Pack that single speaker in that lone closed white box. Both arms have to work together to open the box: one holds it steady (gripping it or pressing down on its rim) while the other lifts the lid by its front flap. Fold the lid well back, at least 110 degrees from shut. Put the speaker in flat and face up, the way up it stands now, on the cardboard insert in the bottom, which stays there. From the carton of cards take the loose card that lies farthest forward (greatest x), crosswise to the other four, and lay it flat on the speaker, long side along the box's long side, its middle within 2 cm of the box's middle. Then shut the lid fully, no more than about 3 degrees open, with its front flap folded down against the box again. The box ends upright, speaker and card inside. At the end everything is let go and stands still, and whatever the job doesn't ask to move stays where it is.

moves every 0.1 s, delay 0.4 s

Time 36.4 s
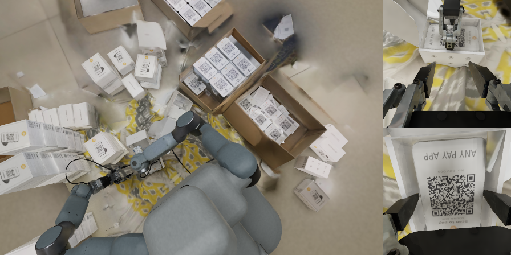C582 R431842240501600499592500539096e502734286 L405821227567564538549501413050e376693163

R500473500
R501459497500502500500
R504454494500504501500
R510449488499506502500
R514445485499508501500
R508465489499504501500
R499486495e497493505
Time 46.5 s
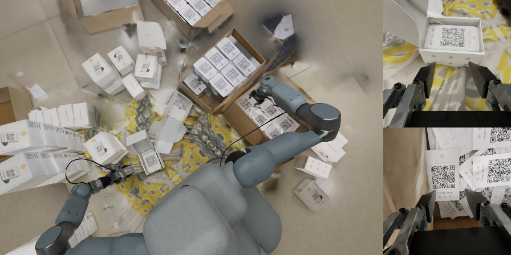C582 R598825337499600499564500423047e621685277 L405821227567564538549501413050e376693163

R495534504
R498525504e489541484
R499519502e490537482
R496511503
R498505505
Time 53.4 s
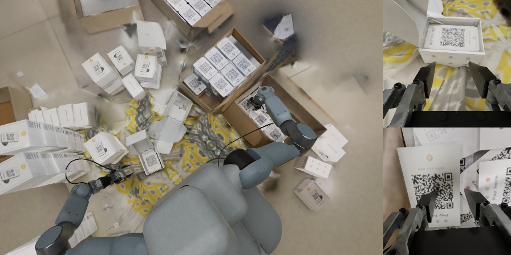C582 R602847334499600500563501423046e616715263 L405821227567564538549501413050e376693163

R501501497
R501501497
R501501498
R501501498
R501501498
R501501498
R501501498
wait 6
R497496503506500505478
R493490507513500510478
R489489512515500512471
R485489520515499512482
R483492524513500510480
R484495523510500507487
R486496522508500506500e498503503
R489496517506500504500e500499506
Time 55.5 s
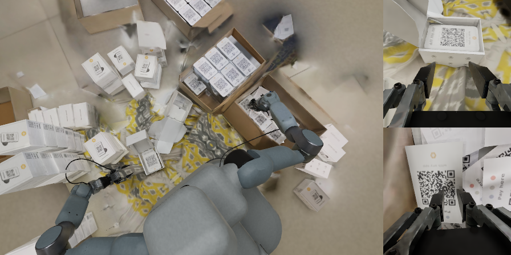C582 R600845336486598515562521424017e620712256 L405821227567564538549501413050e376693163

R492496514505500503500
R491496516505500504500
R492496515505500504500
R491496514505500503500
R492496513504500503500
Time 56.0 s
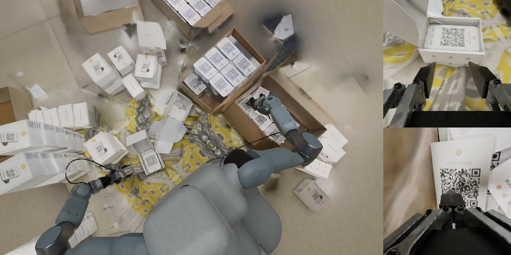C582 R594845342476593527559536428000e619714253 L405821227567564538549501413050e376693163

R491496514504500503500e500498507
R492496514504500503500e500497508
R494495513504499502500
R495495512503500501500
R496495510
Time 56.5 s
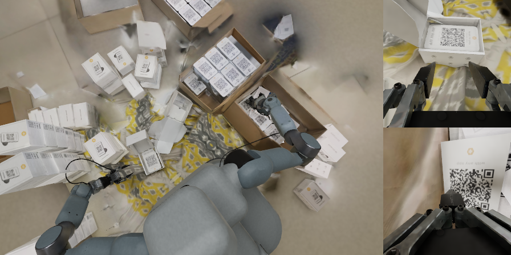C582 R591845345472590532557543430000e619715253 L405821227567564538549501413050e376693163

R496494510
R495494509
R495494509
R496495508
R498496506
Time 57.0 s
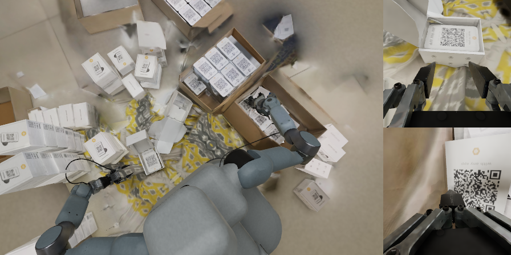C582 R591845346470589534557545431000e619715255 L405821227567564538549501413050e376693163

R499498504
R499499502
hold
hold
hold
R499501502
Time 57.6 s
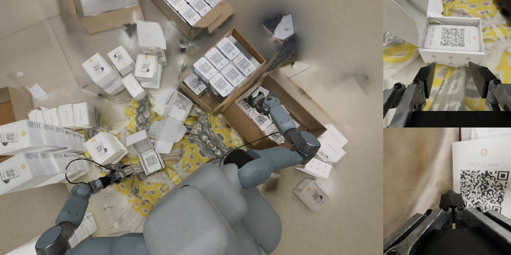C582 R590844348470589535556546432000e618715255 L405821227567564538549501413050e376693163

R498503504
R499507503
R500509500
R499506498
R500503496
R502502494
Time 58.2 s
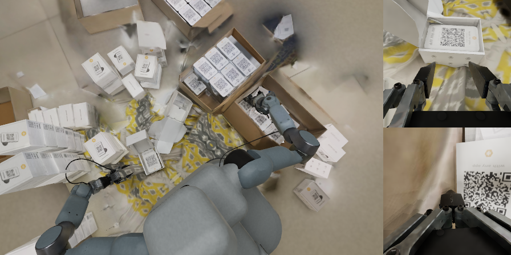C582 R589845349470588536556547432000e618715256 L405821227567564538549501413050e376693163

R504502491e504493500
R506502489e505492500
R507502489
R505501491
R504500493
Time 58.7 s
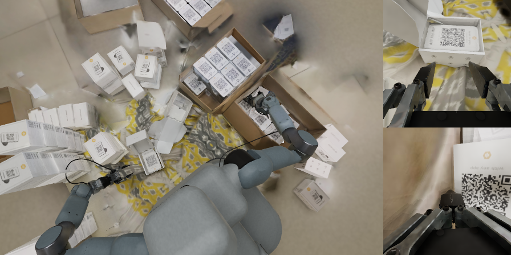C582 R590846349470588536556547432000e617716256 L405821227567564538549501413050e376693163

R504493492498501498514
R504488490495501496509
R505488486490499493533
R507492485488499491526
R505495489492499493518
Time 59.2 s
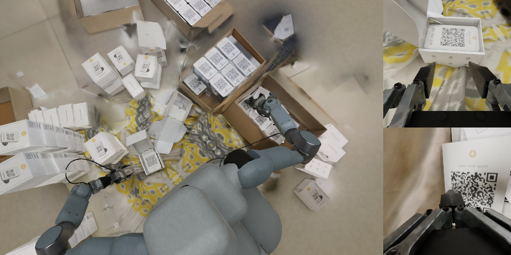C582 R592846345470589535556546431001e619713256 L405821227567564538549501413050e376693163

R504499490491499493533
R507502489489500492530
R504501495491499493520
R502501497495499496505
R503502496495500496529
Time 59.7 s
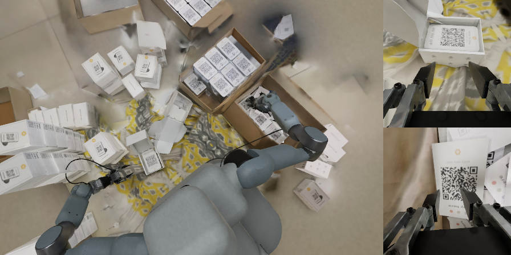C582 R595842340482596521560528425038e622706259 L405821227567564538549501413050e376693163

R506503493493500494529e495511502
R505501495493500494520e493514502
R503501496493501495505
R503501497495500496500
R501502499
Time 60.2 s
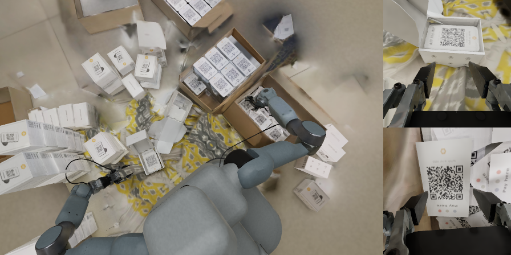C582 R598842336493599508563510423079e620706265 L405821227567564538549501413050e376693163

R502502498e499505497
R503501498e499504496
R501501498
R502501499
R502501498
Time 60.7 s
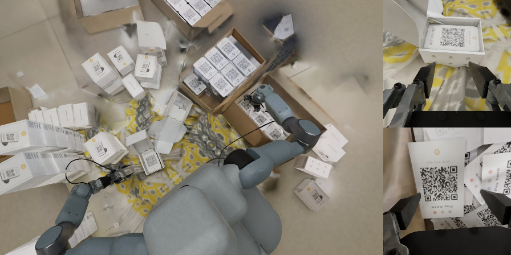C582 R599843335500600500563500423092e618710266 L405821227567564538549501413050e376693163

R501501498
R500501498
hold
hold
hold
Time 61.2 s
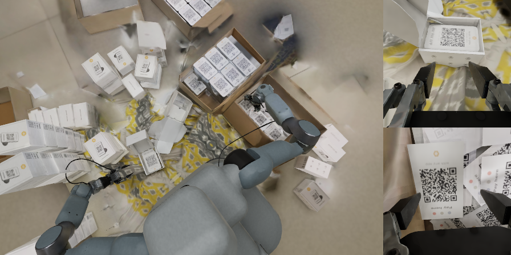C582 R599843335500600500563500423092e618711266 L405821227567564538549501413050e376693163

R498500504506500505460
R495500509512500510460
R496501507513500511460
R494501510513500510460
R490501515513501510460
R488502517511501509463
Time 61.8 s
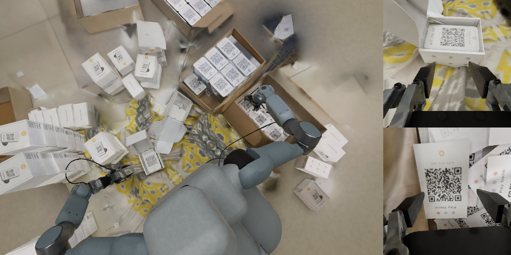C582 R598843337494600506563508423072e618711263 L405821227567564538549501413050e376693163

R494502511506501505478
R493501512506500504493
R491502513507500505500
R492503509506501505500
R494502508505500504500e498502503
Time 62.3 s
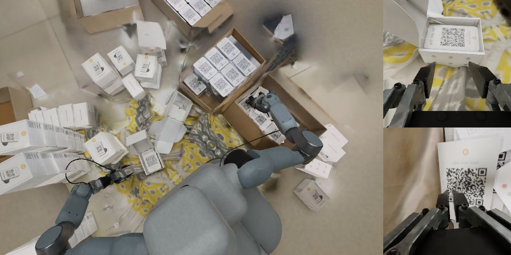C582 R593843344477594527559535428004e619713255 L405821227567564538549501413050e376693163

R497501505502500502500e500497506
R500503502
R500505503
R501505502
R501505501
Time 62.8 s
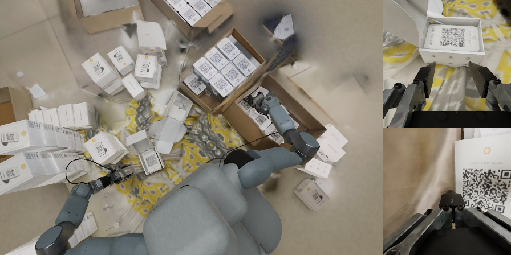C582 R589844348470589535556547432000e618716254 L405821227567564538549501413050e376693163

R500506501
R499506501
R499503501e500499504
Re501497504
R501499502
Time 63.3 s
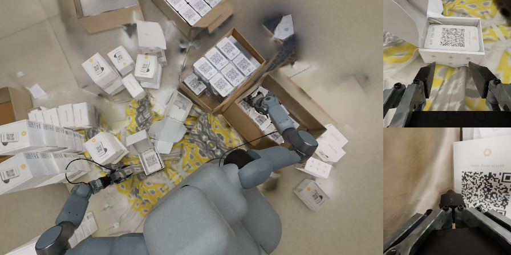C582 R589846349470589535556546431000e617717256 L405821227567564538549501413050e376693163

R501499502
R501499502
R501499503
R500499502
hold
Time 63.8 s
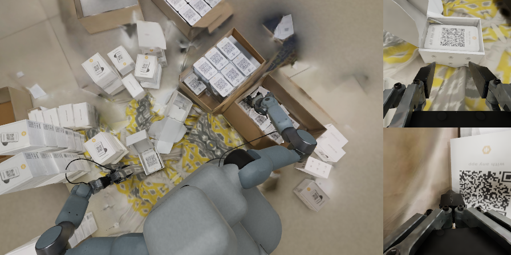C582 R589848348470589535556546431000e617717257 L405821227567564538549501413050e376693163

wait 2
R501499498
R503499496
R505500494
R506500493
R504500495
